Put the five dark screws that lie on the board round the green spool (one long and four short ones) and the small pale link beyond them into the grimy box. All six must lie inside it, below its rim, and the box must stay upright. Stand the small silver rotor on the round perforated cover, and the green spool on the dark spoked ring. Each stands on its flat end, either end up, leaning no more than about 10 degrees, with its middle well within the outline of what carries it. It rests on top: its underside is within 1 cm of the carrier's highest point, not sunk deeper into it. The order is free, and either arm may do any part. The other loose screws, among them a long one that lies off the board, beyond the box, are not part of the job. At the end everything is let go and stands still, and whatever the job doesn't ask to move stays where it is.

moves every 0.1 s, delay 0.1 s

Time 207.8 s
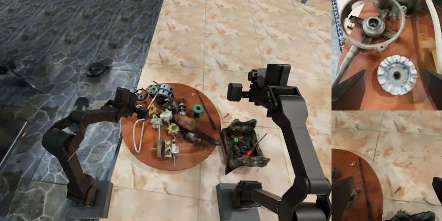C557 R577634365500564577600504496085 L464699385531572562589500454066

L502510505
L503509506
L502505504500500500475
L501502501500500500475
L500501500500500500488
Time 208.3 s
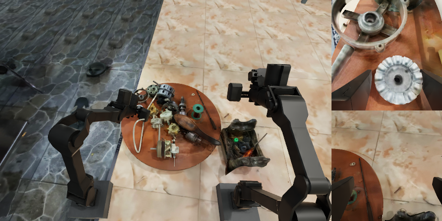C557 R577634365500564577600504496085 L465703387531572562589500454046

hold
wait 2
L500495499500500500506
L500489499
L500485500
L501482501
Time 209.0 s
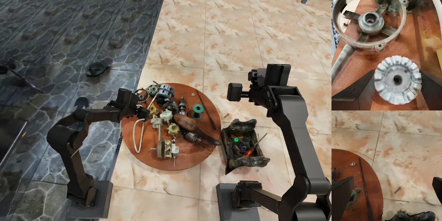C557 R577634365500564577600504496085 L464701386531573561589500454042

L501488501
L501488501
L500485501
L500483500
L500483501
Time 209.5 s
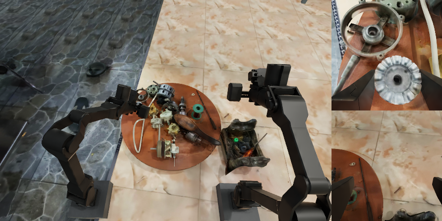C557 R577634365501564577600504496085 L465694387531573561589500454042

L500488501
L500494501
L500498501
L501498500
L500498501
L500498501
hold
L501498503500501500500
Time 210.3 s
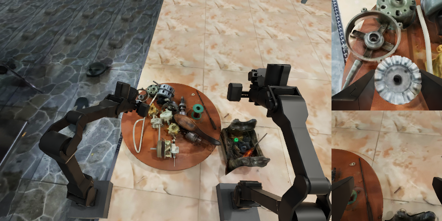C557 R577634365501564577600504496085 L465691387531573561589500454042

L506497511500505501500
L510496521499509501500
L513496529499513501500
L514496533500515501500
L514497533500516501500
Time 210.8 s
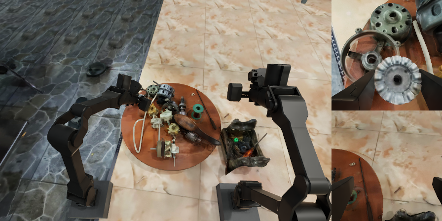C557 R577634365501564577600504496085 L469689396538573556582501443042

L512498531500516500500
L509498527501514499500
L505500521501511500500
L504500512501507500500
L501500505500503500500
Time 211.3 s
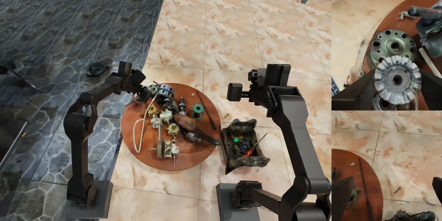C557 R577634365501564577600504496085 L473689409550573547567501426042

hold
hold
hold
hold
L504502503
L508502507
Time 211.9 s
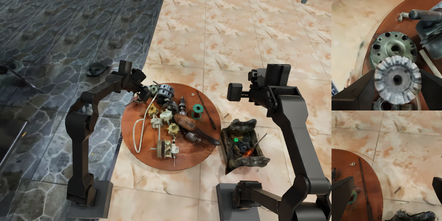C557 R577634365501564577600504496085 L474689411551573546566501425042

L511502509
L512502509
L510503509
L511502509
L511503509
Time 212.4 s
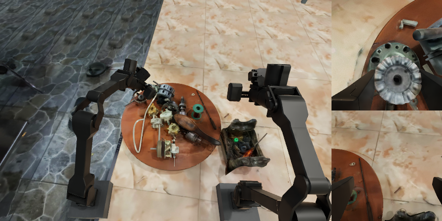C557 R577634365501564577600504496085 L479690414551573546566501425042

L510503509
L508506507
L506508505
L504510503
L502508502
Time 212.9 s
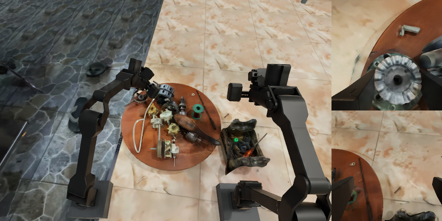C557 R577634365501564577600504496085 L483694418551573545566501425042

L500505501500500500514
L500502500500500500512
L501501500500500500507
hold
hold
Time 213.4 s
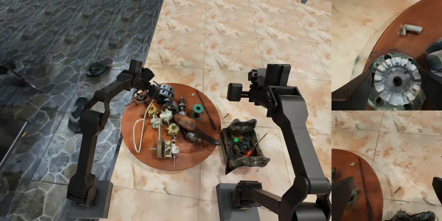C557 R577634365501564577600504496085 L483695418551572546566501425053

hold
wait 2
L496496497
L494492494
L493490492
L494492495
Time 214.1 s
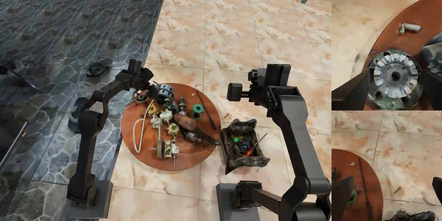C557 R577634365501564577600504496085 L482693417551573546566501425053

L495493494
L494490493
L494488493
L495489494
L495489494500501500514
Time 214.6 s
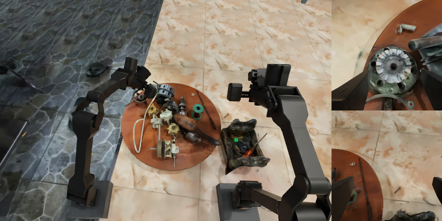C557 R577634365501564577600504496085 L479688414551573546566501425053

L495489493500500500514
L495488493500500500506
L496487494
L495487494
L496490495
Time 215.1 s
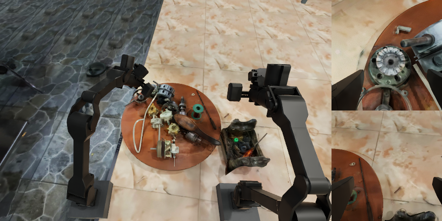C557 R577634365501564577600504496085 L477682411551573546566501425066

L497490495500500500511
L497489495500500500511
L495486494
L495487494
L496487494
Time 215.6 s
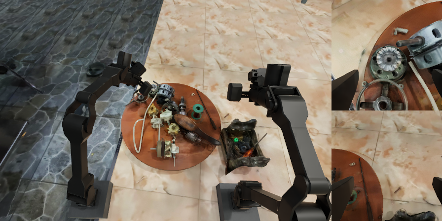C557 R577634365501564577600504496085 L475676409551573546566501425078

L497490495
L498495498
hold
hold
hold
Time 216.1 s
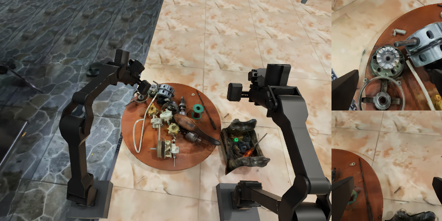C557 R577634365501564577600504496085 L474672407551573546566501425078

L508501498
L529503495499501500500
L556508488498502501500
L580511478497502501500
L592512468
L597511458499501501500
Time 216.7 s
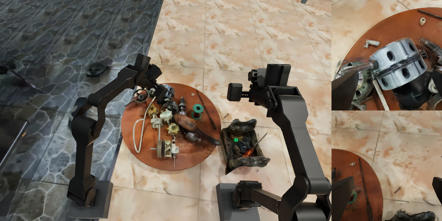C557 R577634365501564577600504496085 L503676398551575542564500423078

L593511451
L581509450
L563509455500500499500
L537504472
L514501489
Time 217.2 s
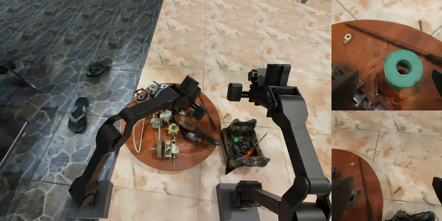C557 R577634365501564577600504496085 L537681376552575542563500422078

L502500499
hold
hold
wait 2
L501506501
L502512503
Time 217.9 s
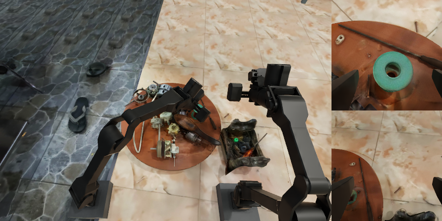C557 R577634365501564577600504496085 L539681375552575542563500422078

L504514503
L504514503
L504511504
L504509505
L505509504
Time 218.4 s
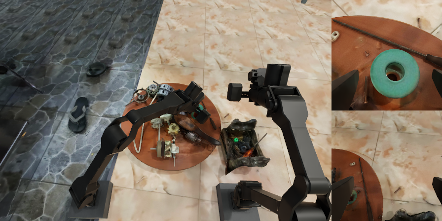C557 R577634365501564577600504496085 L541687376551575542563500422078

L506508505
L504504503500500500469
L502502501500500500469
L500499501500500500484
hold
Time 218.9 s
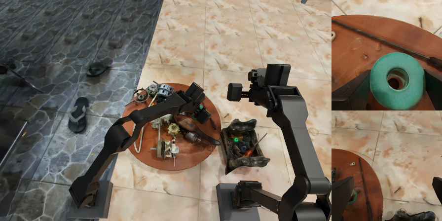C557 R577634365501564577600504496085 L542690378551575542563500422051

hold
hold
L501494499500501500506
L500488500
L499484500
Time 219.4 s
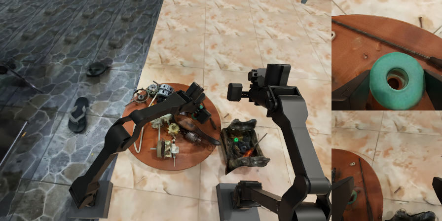C557 R577634365501564577600504496085 L542690378551576541563500422052

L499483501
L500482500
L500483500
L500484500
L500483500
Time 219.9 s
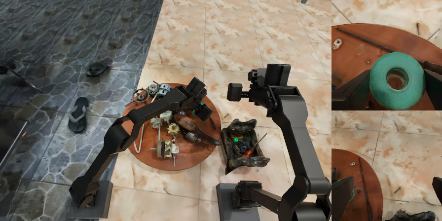C557 R577634365501564577600504496085 L542682378551576541563500422052

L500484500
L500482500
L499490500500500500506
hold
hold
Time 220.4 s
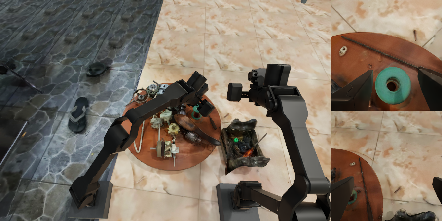C557 R577634365501564577600504496085 L542675378551575542563500422047

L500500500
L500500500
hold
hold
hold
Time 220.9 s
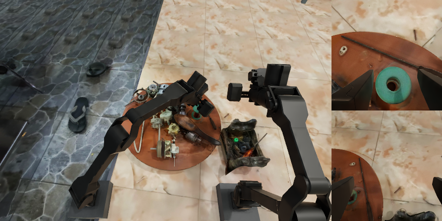C557 R577634365501564577600504496085 L542675378551575542563500422046

L499505500500500500506
L499510499500500500506
L498513498500500500508
L499512498500500500505
L499511498500500499509
L499512499500500500505
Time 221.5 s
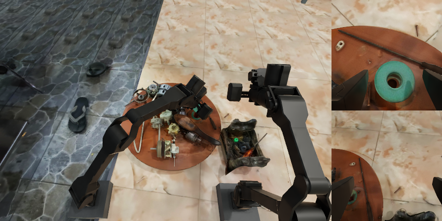C557 R577634365501564577600504496085 L541680377551575541563500422058

L499511498500500500508
L499511498500500500505
L499512499500499500509
L501512500501500500506
L503510500
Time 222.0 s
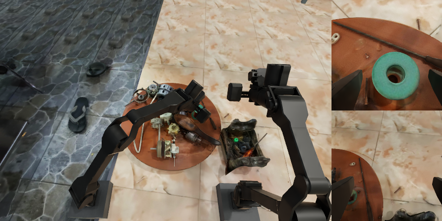C557 R577634365501564577600504496085 L541686377551575541563500422072

L503509501
L504508503
L505506504
L503503503500500499473
L501501501500500500473
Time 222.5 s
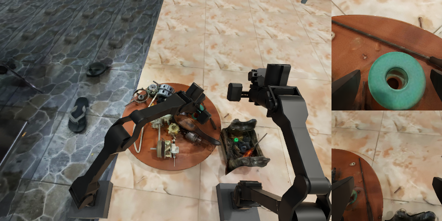C557 R577634365501564577600504496085 L543691378552575542563500422061

L501499499500500500487
L501498500
hold
hold
L500494500500500500506
L500487500
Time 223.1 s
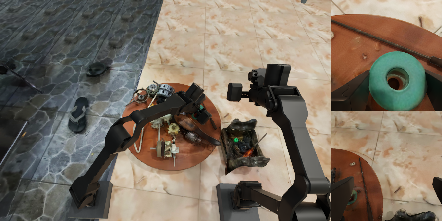C557 R577634365501564577600504496085 L543691378551575542563500422051

L500484500
L500482500
L500483499
L499484500
L500483500
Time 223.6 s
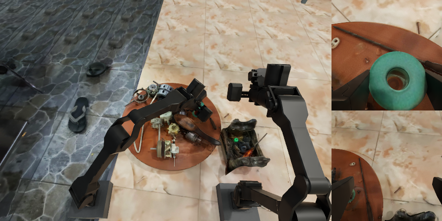C557 R577634365501564577600504496085 L542684378551575542563500422051

L500483500
L500483499
L500483500
L500489500
L500495500
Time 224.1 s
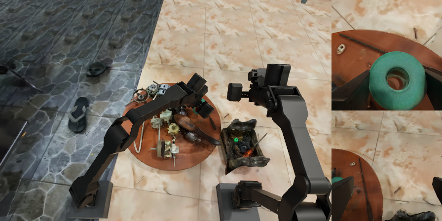C557 R577634365501564577600504496085 L542676378551575542563500422051

hold
hold
L489496507500498500500
L460487520500492500500
L424477533500485500500
L398470535500481500500
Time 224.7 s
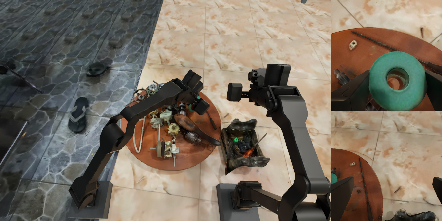C557 R577634365501564577600504496085 L533673382548575544567500426051

L392473526500480500500
L406480513500483500500
L439489504500489500500
L475495500500496500500
L496498499
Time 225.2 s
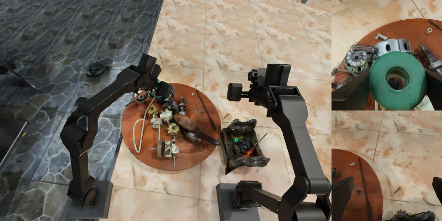C557 R577634365501564577600504496085 L490663393534575556585501448051

hold
hold
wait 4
L487510511500496500500
L454534534500488500500
L424554547500482500500
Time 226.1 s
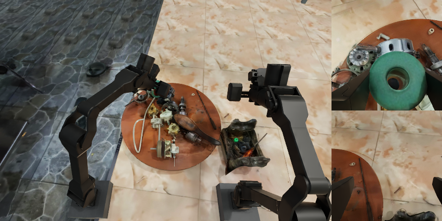C557 R577634365501564577600504496085 L487665396533575558587500450051

L430550536499484501500
L466525514499492500500
L495506502
L502500499
hold
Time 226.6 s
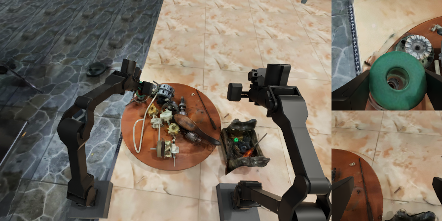C557 R577634365501564577600504496085 L467680407523575562594500465051

hold
hold
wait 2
L500504500
L501507500
L500509500
